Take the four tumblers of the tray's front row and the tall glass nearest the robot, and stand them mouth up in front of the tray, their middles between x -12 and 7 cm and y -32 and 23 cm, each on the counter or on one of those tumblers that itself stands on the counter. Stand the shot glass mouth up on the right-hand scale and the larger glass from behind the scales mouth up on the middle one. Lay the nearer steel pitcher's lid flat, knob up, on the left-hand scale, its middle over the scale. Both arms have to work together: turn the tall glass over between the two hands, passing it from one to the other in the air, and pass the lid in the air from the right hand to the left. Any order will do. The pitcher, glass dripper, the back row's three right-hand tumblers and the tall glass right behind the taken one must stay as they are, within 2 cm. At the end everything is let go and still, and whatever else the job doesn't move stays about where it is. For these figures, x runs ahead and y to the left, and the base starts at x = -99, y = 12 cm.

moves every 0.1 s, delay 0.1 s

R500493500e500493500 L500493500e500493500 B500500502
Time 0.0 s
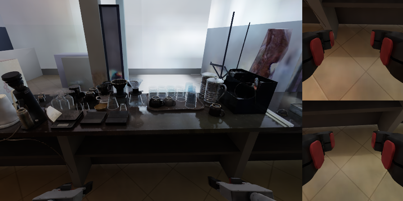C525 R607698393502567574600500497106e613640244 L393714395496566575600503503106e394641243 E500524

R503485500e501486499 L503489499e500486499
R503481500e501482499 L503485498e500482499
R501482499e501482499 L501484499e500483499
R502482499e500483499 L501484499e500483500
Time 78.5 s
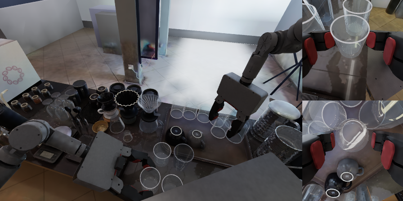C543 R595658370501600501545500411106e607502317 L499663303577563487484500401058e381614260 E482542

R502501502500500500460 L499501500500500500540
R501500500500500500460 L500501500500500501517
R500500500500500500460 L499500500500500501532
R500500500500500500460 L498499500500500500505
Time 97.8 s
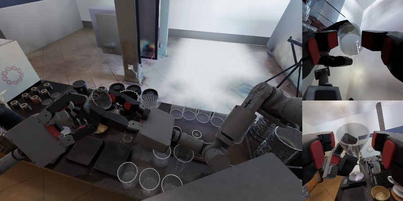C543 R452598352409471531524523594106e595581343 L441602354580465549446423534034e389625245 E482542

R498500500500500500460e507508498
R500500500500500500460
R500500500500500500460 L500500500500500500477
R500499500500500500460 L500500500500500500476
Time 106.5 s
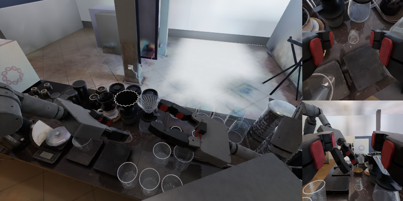C543 R506607345409472531531504595106e630578334 L458646357540582541571501429106e380599272 E482542

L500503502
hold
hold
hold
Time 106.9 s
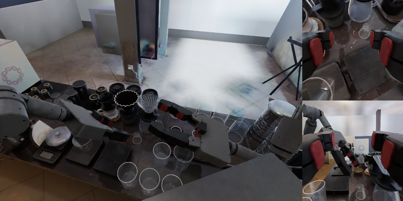C543 R506607345409472531531504595106e630578334 L458648358540582541571500429106e381600271 E482542

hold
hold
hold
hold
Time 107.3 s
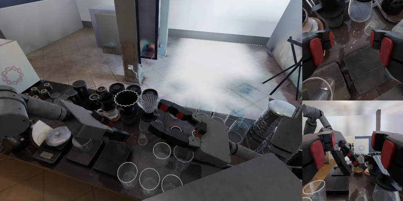C543 R506607345409472531531504595106e630578334 L458648358540582541571501429106e381600271 E482542

L504501499501501498500
L508501498502503497500
L521503493505509493500
L532504489508515489500
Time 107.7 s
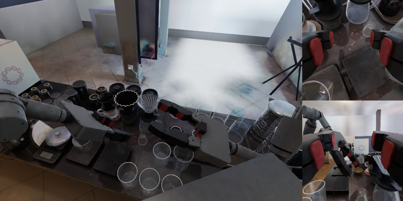C543 R506607345409472531531504595106e630578334 L462648357545579541567500426106e380603268 E482542

L535504488508515488500
L533504488508514489500
L521503492505509493500
L510501497502503497500
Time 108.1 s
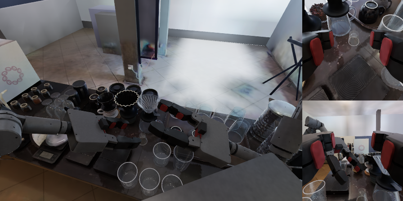C543 R506607345409472531531504595106e630578334 L476650352565566538550500413106e376613259 E482542

L503500499
hold
hold
hold
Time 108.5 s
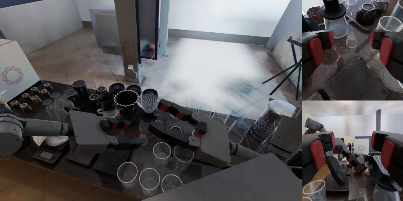C543 R506607345409472531531504595106e630578334 L477650352567564538549501413106e377615257 E482542

hold
L502504501500497500500
L505507503500494500500
L511517507500493500480
L517526510500493500480
L518527512500496500485
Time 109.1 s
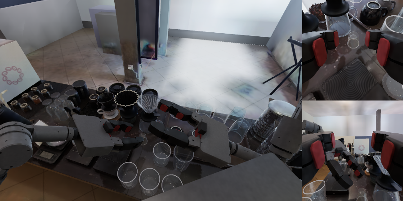C543 R506607345409472531531504595106e630578334 L480655354563564544556501417079e381619255 E482542

L517526512500499500492
L514519510500500500512
L511513509
L506507504500501500460
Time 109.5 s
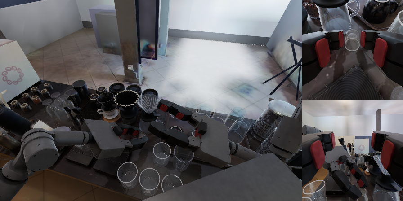C543 R506607345409472531531504595106e630578334 L487665359562564545558500419061e387622254 E482542

L502502501500500500460
L501501499500500500475
L500499501500500500495e495498502
hold
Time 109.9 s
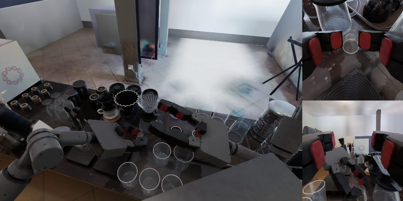C543 R506607345409472531531504595106e630578334 L488666360562564545558501418011e388622254 E482542

hold
hold
hold
L499490498
Re495501502 L499480496
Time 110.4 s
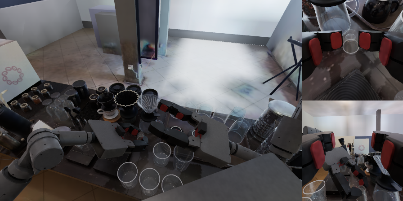C543 R506607345409472531531504595106e630578334 L488666359562565544558501418011e387621255 E482542

Re494501502 L497466490
L495455484
L492452482497499497497
L492450482495498493497
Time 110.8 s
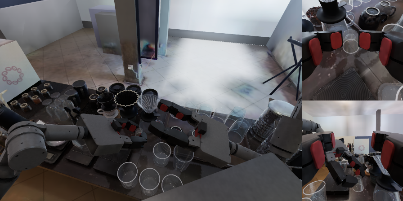C543 R506607345409472531531504595106e629578335 L487649354563564544558499418011e385618258 E482542

L482451484487495484497
L471450488480493476497
L464448494478492472497
L459448501477492471497
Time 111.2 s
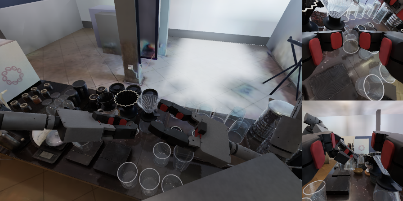C543 R506607345409472531531504595106e629578335 L477628349576554537560466427011e378613259 E482542

L459448505476492470497
L458449510476491470497
R498500499 L459454512476491470497
R497499500 L460463512476491470497
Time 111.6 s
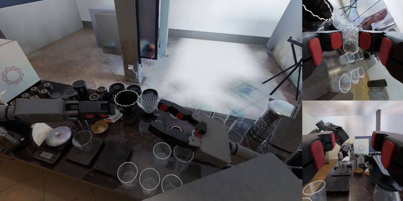C543 R506607345409472531531504595106e628578335 L459607353590529533542421455011e370610257 E482542

R485497500498500501500 L471478508477491470497
R473496500497500501500 L481492505476491470497
R462494500496500501500 L491498502476492470497
R456493501495500501500 L497499501476491470497
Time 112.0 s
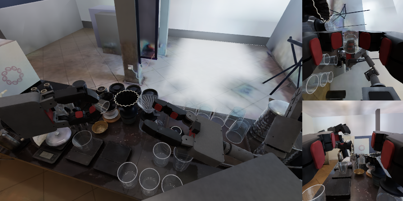C543 R498606345409472532531507595106e624579337 L447600356592502540505400492011e371616250 E482542

R454491501494500502500e463506510 L500500500476491470497
R453492501494501502500e459506509 L500501499476491470497
R458493500495500501500 L500502499479492474497
R464493500496500501500 L500501500482493478497
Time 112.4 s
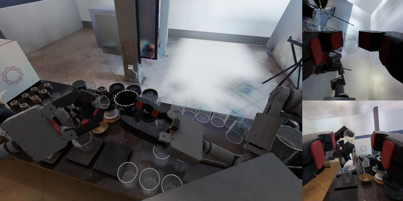C543 R479602346410472535532515594106e610582340 L447600355581480555462411524011e385630234 E482542

R479496499 L500501500489496487497
R492498500 L500501500495499495497
R497500500
hold
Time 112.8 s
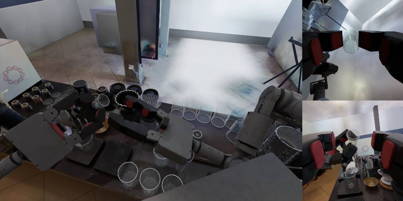C543 R471601346411472535532518593106e604583341 L447600355575476562447422534011e393635226 E482542

hold
hold
R495500501
R490500502
R478496507
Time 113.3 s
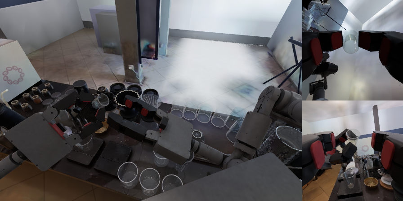C543 R470600346411472536532518593106e603583341 L447600355575476562447423534011e393635226 E482542

R468493512
R466491512
R467490512 Le494501496
R477492509 Le493501495
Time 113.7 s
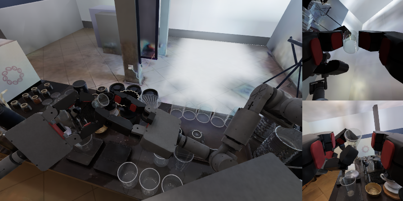C543 R457598351411473536532518593106e596582342 L447600356574476562446423534011e393635226 E482542

R486495505
R493499502499500500460
R497501500499500500460
R499500500500500500460
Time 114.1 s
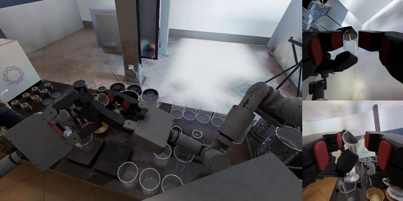C543 R452596353411473536532518593066e592580343 L447600356574476562446423534010e392635225 E482542

R500500500500500500460
R501500500500500500462
R500500499500500500484
R500500500500500500489
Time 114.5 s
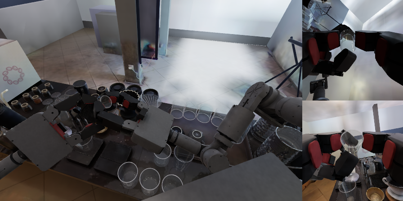C543 R451596354411473536532519593022e592580343 L448600355575476561447423534013e392635225 E482542

R500500500500500500489
R500500500500500500489 L500500500500499500540
L499500500500500500540
L499500500500500500540e494500498
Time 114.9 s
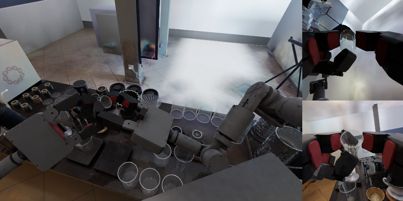C543 R451596354411473536532519593023e592580343 L448600355575476562447423534035e392635224 E482542

L502500500500500500540e495500497
L500499500500500500540
L499500498500500500529
L488505489500500500513
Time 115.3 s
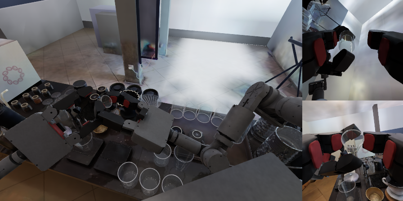C543 R451596354411473536532518593023e592580343 L447599356574476563446423534101e390635224 E482542

L477508480
L467506478
L461503479
R500501500500499499490 L458490492
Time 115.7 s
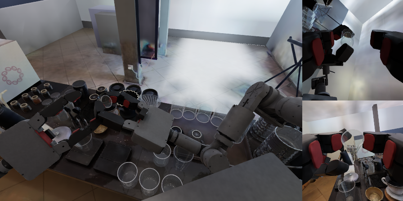C543 R451596354411473536532518593023e592580343 L436602348574476562446423534106e385635220 E482542

R500504499 L456478506
R501519494500497490490 L460475510
R502532491500495482490 L464477510
R503545489499494476490 L478486507
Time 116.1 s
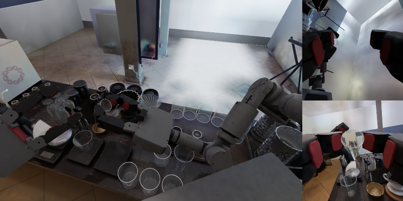C543 R451602351407482533530515594023e594573344 L418594350574476563446423534106e374630223 E482542

R503553487499492471490e504431503 L492494503
R503555487499491470490e493423497 L496498501
R504554488499492470490
R504554486499492470490
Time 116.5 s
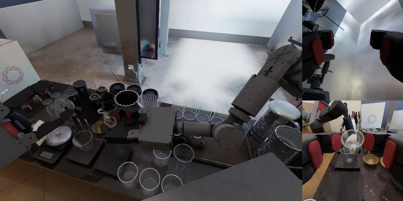C543 R453625347405523522524506597023e594547344 L414591351574476563446423534106e369628226 E482542

R503553485499492471490
R502545487499493475490
R502536490500494480490
R502521494500497489490
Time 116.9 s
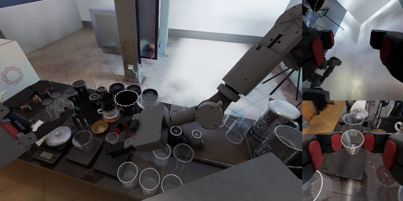C543 R453645340419558511514500599023e580524335 L414591351574476563446423534106e369628226 E482542

R501507498500499496490
R501502500
hold
hold
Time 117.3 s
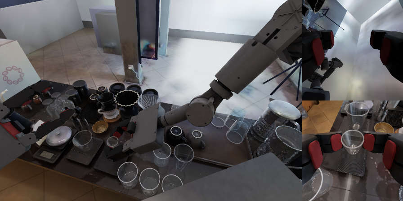C543 R454649339423563510512499599023e574521332 L414591351574476562446423534106e369628226 E482542

hold
R500505501
R499510500
R498518500498500500490
R498525500e500525513
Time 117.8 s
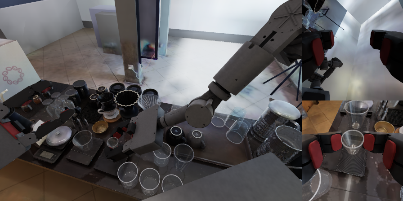C543 R453652339423564510512500599023e573523333 L414591351574476562446423534106e369628226 E482542

R499521500498500499490
R499515499
R500509500
R500504500
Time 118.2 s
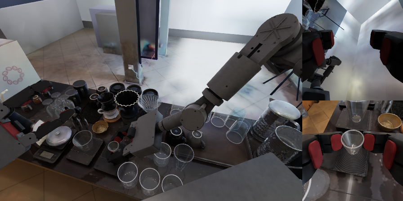C543 R453660339424565508512502599023e573530336 L414591351574476562446423534106e369628226 E482542

R500502500500500500540
R500501501500500500540
R501500501500500500540
R501500500500500500540
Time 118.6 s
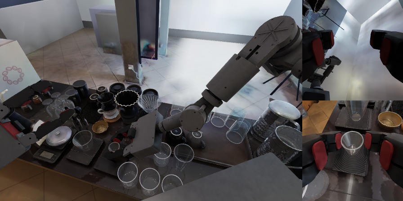C543 R453661339424564508513502599060e572531337 L414591351574476562446423534106e369628226 E482542

R500499500500500500540
R500498500500500500518
R503485500500500500505
R504472500
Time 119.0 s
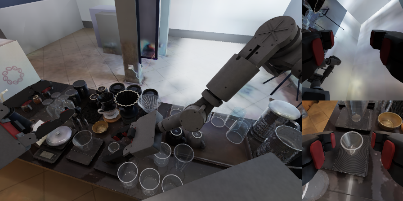C543 R453660339424565508512502599106e573529336 L414591351574476562446423534106e369628226 E482542

R505458501
R507450502
R506454504
R505460507
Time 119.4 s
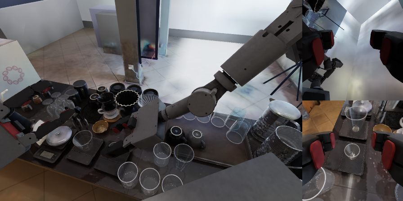C543 R455642340424564508512501599106e580517331 L414591351574476562446423534106e369628226 E482542

R503471506
R502482505
R501491503
R501498501
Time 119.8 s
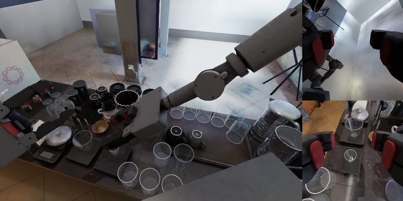C543 R456631342424564508512502599106e586510328 L414591351574476562446423534106e369628226 E482542

hold
hold
hold
hold
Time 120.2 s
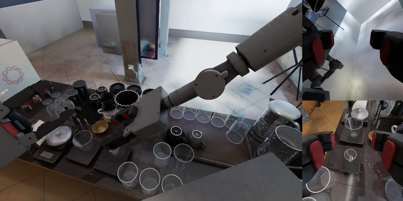C543 R456631342424564508512502599106e587510327 L414591351574476562446423534106e369628226 E482542

hold
hold
hold
hold
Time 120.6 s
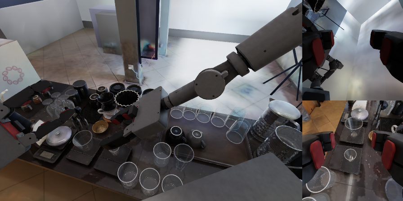C543 R456631342424564508512502599106e587510327 L414591351574476562446423534106e369628226 E482542

hold
hold
hold
hold
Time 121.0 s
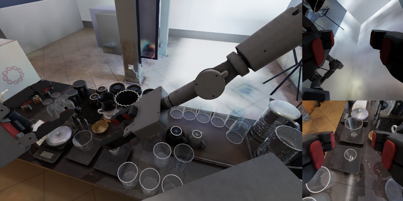C543 R456631342424564508512502599106e587510327 L414591351574476562446423534106e369628226 E482542

hold
hold
hold
hold
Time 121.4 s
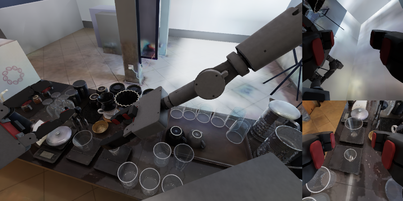C543 R456631342424564508512502599106e587510327 L414591351574476562446423534106e369628226 E482542

done
